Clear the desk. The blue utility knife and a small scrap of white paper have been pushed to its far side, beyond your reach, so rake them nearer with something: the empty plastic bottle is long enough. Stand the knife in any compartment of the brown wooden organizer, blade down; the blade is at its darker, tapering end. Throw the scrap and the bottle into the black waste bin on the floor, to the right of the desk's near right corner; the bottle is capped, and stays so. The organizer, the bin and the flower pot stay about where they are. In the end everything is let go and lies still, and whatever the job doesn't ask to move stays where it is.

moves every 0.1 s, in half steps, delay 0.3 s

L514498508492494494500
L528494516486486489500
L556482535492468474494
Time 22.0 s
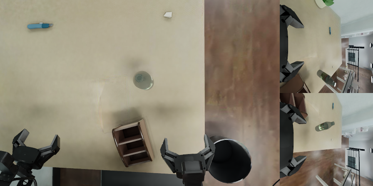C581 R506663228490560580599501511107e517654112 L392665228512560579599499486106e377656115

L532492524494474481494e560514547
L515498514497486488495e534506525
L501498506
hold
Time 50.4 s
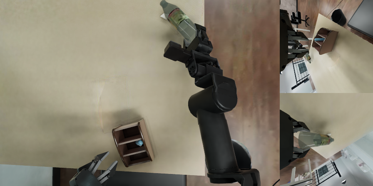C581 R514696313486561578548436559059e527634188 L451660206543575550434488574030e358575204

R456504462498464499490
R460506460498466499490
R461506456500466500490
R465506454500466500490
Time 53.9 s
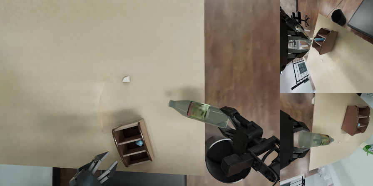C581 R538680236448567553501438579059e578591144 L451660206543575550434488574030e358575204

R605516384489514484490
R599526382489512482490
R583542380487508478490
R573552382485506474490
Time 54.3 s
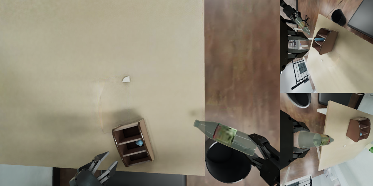C581 R559680215457572555505441581059e577569147 L451660206543575550434488574030e358575204

R556564385483504470490
R547574388484502465490
R532582391484498465490
R523588392482498464490
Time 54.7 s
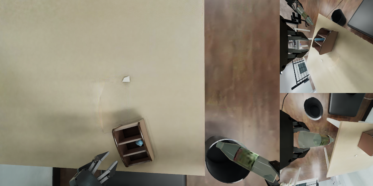C581 R576688193474582551500447585059e576564147 L451660206543575550434488574030e358575204

R518588396484498465490
R516584399484498465490
R511566418486498475490
R503550440490498483490
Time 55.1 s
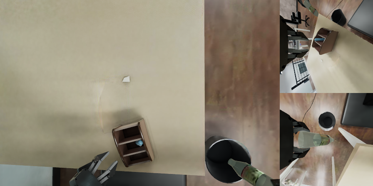C581 R584702175496590543488457589059e577567147 L451660206543575550434488574030e358575204

R506524469494500491490
R498508486
R501500498498500499528
R501500498498500499528
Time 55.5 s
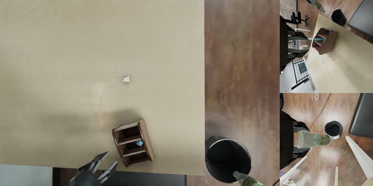C581 R588717159514593535478468592059e579579143 L451660206543575550434488574030e358575204

R500500497500498500524
R500500497500498500507
hold
hold
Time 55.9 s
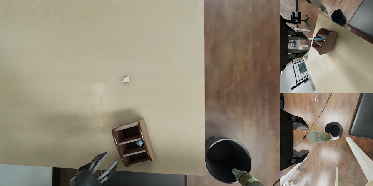C581 R588717159515593534479469593082e579580143 L451660206543575550434488574030e358575204

hold
hold
hold
hold
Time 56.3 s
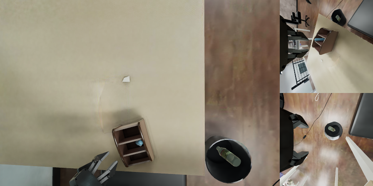C581 R588717159514593534478469593086e579580143 L451660206543575550434488574030e358575204

hold
R483492520502512504500
R464486541504524511500
R436476575510534517500
R423470590512542521500
R408466599514546528494
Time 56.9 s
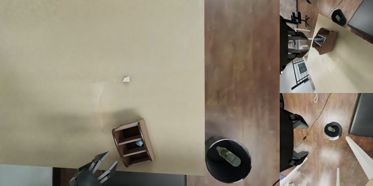C581 R586717160515593533484469594086e579579143 L451660206543575550434488574030e358575204

R407462600517550530494
R406462599516550532492
R405464596515548534500
R407466598516546535495
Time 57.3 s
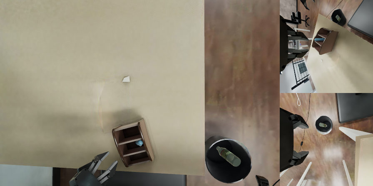C581 R573712173512593535515464592084e579576144 L451660206543575550434488574030e358575204

R406466599516546535500
R403468600514548535495
R402468601511548536500
R398470606508546536494
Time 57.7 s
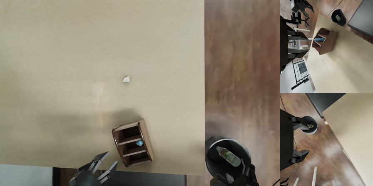C581 R552705193503591541560465572076e579579143 L451660206543575550434488574030e358575204

R394470611505546536500
R393472612502542534494
R392474611499538532500
R390476610496536529495
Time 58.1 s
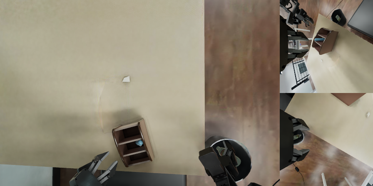C581 R532700211496589545588482544070e578593143 L451660206543575550434488574030e358575204

R388478609492534527500
R385482604489532522494
R383484600487528518500
R378490593486526512494
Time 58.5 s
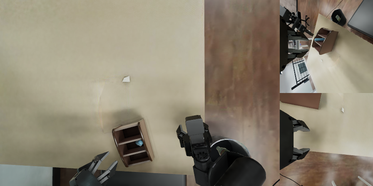C581 R511697231491590542599502517064e569618151 L451660206543575550434488574030e358575204

R377494588484526505500
R370498580484526501495
R370498577485526496500
R372500567489528492495
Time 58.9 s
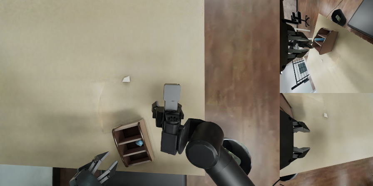C581 R488696249491593534599512494058e547636169 L451660206543575550434488574030e358575204

R379498562492528487500
R404498541496522489500e397460560
R430494530499516492500e430456547
R474496521502508491500
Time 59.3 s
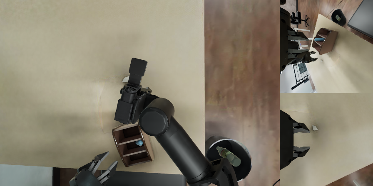C581 R463697264502596526596506473053e518639186 L451660206543575550434488574030e358575204

R488496509
R502498504
hold
hold
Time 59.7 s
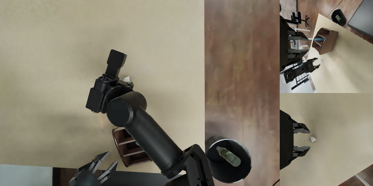C581 R452697268509597524593500464052e504634194 L451660206543575550434488574030e358575204

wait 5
R501530508499504502500
R502560517496506502500
R506558512496506499500
R506540509
R502524507
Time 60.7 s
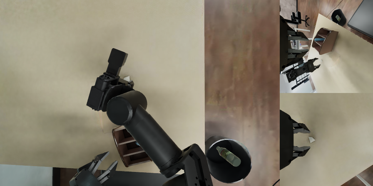C581 R452700270509597524592501462052e502633194 L451660206543575550434488574030e358575204

R503518502e497486510
R500508503e503488510
R506502505
R503500502500502500460
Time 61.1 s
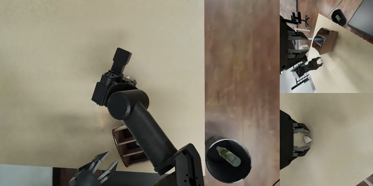C581 R452708272509597522592501460052e498631196 L451660206543575550434488574030e358575204

R503502500500502500460
R503502500500502500460
R501502498499500502478
R501502498499500502478
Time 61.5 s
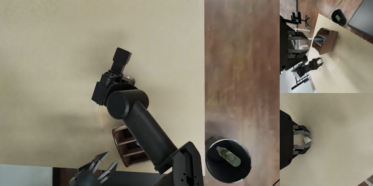C581 R452708272510597523592500460031e498629197 L451660206543575550434488574030e358575204

R501502498500500500478
R501498498
R501494498
R501496498
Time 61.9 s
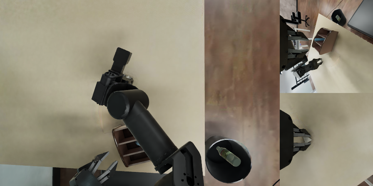C581 R452708272510597523592500460022e498629197 L451660206543575550434488574030e358575204

hold
hold
hold
hold
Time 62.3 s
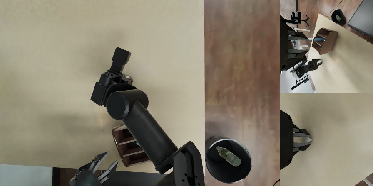C581 R452707272510597523592500460022e499630197 L451660206543575550434488574030e358575204

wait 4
R514468495
R527434490
R558436469500496503490
R581456446500494503490
R606486425497494500490e638518449
R610496413496492502490e640504440
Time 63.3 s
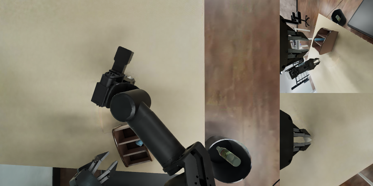C581 R457699270510597522592500460022e507631195 L451660206543575550434488574030e358575204

R622500411497490498490
R618502409496490499490
R614502411496492502490
R616502409496492502490
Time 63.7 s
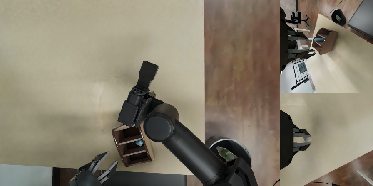C581 R478695255508598521593500464022e534634184 L451660206543575550434488574030e358575204

R615506406496490499490e606434419
R615510406496492499490e597422420
R613518402494492498490
R611522398494490498490
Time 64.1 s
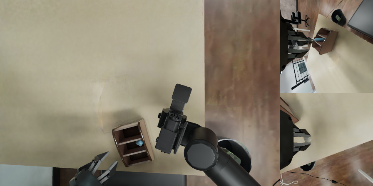C581 R501695237505598519595501470022e557627168 L451660206543575550434488574030e358575204

R610526397496492499490
R606528395496492499490
R604536391492492497490
R601542386491492498490
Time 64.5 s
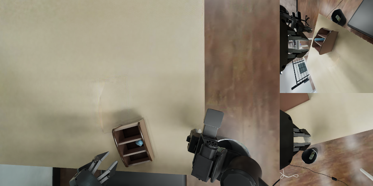C581 R524698218503599517597501476022e573610153 L451660206543575550434488574030e358575204

R595548384493492500490
R594550381491492498490
R591554378490494500490
R596554382493494500490
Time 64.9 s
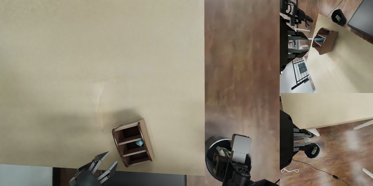C581 R544705199502599515598501482022e579590143 L451660206543575550434488574030e358575204

R592552384493494500490
R587550388491494498490
R566538412494496498490
R548528433496496499490
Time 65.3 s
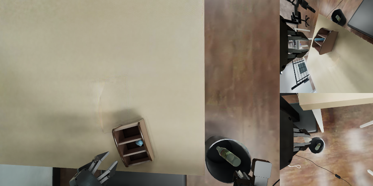C581 R562715177500599512599501487022e579582140 L451660206543575550434488574030e358575204

R521516466
R509506484
R500502497500500500528
R500502497500500500528
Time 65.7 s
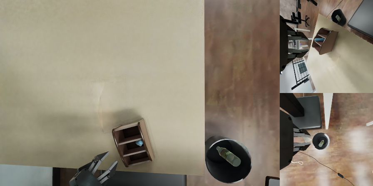C581 R574722163500600509600500491022e579582139 L451660206543575550434488574030e358575204

R500502497498500499524
R498502496498500499508
R497502498
hold
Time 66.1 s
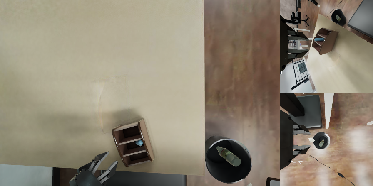C581 R575722162501600509600500491042e579582139 L451660206543575550434488574030e358575204

hold
hold
hold
hold
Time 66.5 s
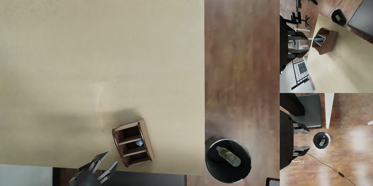C581 R575722161501600509600499491049e579583139 L451660206543575550434488574030e358575204

hold
hold
hold
hold
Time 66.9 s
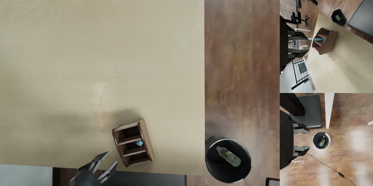C581 R574722161501600509600500491049e579583139 L451660206543575550434488574030e358575204

hold
hold
hold
hold
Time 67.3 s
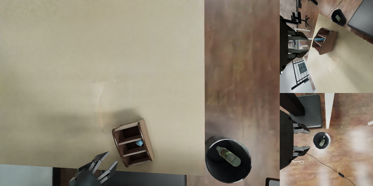C581 R574722161501600509600500491049e579583139 L451660206543575550434488574030e358575204

hold
hold
hold
hold
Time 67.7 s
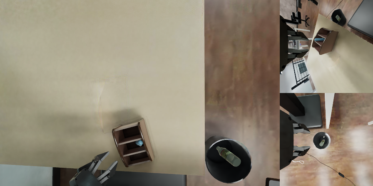C581 R574722161501600509600500491049e579583139 L451660206543575550434488574030e358575204

done
